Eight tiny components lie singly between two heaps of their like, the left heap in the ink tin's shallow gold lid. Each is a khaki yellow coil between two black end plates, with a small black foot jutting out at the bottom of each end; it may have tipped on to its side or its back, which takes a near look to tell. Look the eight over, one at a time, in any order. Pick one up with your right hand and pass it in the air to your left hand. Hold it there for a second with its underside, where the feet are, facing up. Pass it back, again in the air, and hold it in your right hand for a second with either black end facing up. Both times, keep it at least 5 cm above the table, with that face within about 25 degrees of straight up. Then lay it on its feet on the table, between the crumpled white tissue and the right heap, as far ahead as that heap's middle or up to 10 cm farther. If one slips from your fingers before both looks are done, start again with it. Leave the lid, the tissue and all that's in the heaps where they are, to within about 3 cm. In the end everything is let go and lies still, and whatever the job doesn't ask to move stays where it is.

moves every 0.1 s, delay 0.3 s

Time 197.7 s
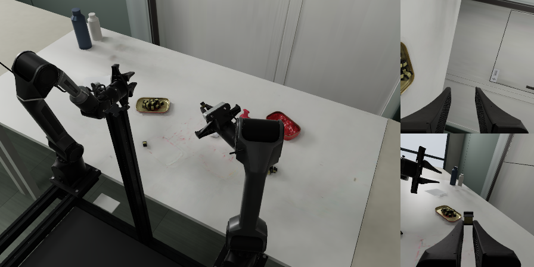C546 R504688461444508583582487556012 L432690501527517595483404522033

R498498498 L488499512501495500500
R498499498 L494500505
L497499502
L498498501
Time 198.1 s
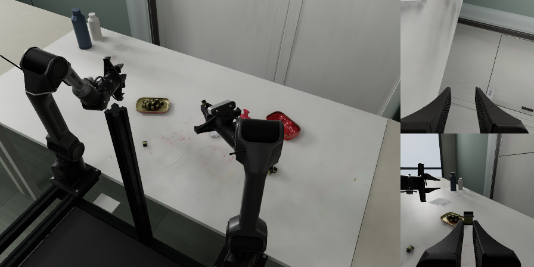C546 R504687461445507583583498555012 L425689509515517597481404520033

L499498500
hold
hold
hold
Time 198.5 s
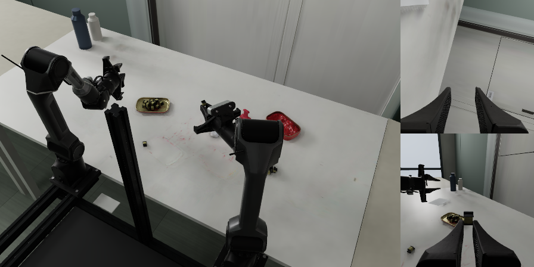C546 R504688460445507583584499555012 L424690510514517598481404519033

hold
hold
hold
hold
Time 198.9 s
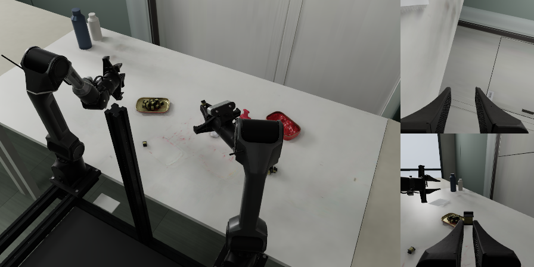C546 R504687460445506583583500555012 L424690510514517598481404519033

hold
hold
hold
R505503500497502499500
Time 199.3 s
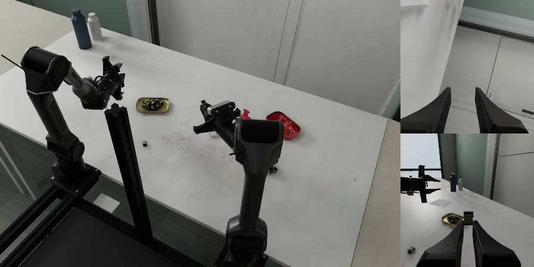C546 R504687460445506583583499555012 L424690510514517598481404519033

R510505499495505498500
R519516497485512496500
R527527496476518495500
R532538496467524495500
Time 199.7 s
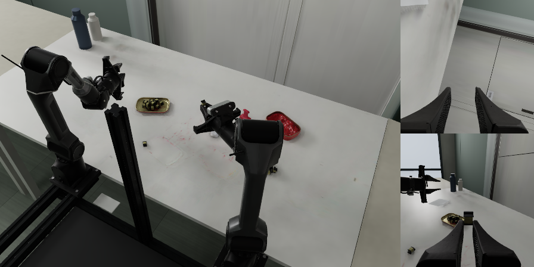C546 R504687460446507584584499554012 L424689510514516598481404519033

R533545494461527496500
R530548493457529498500
R528544494457529500500
R524540495457530503500
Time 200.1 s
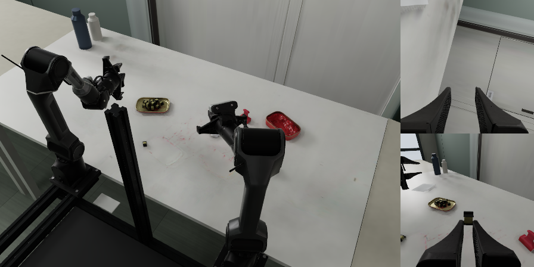C546 R513697457467537587594505533012 L424689510514516598481404519033

R521539494456531504500
R517543492454531506500
R514545490453531507500
R511546489457528507500
